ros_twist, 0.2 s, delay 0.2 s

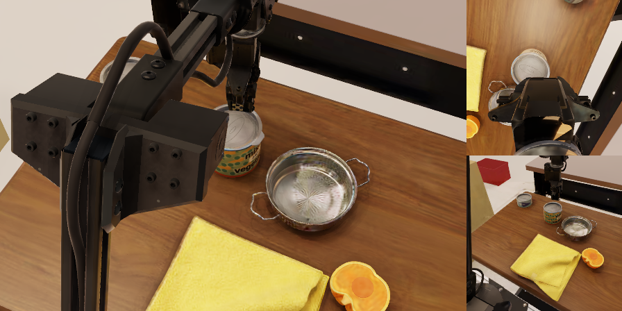R 396 44 99, 4 2 -100, 97 26 4, 33. Camera -17 -117 613, 52 22 -82, 39 -92 0

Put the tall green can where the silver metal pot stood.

twist: {linear: {x: 0.008, y: -0.008, z: -0.010}, angular: {x: -0.01, y: -0.03, z: -0.01}}
gripper: {position: 0.034}
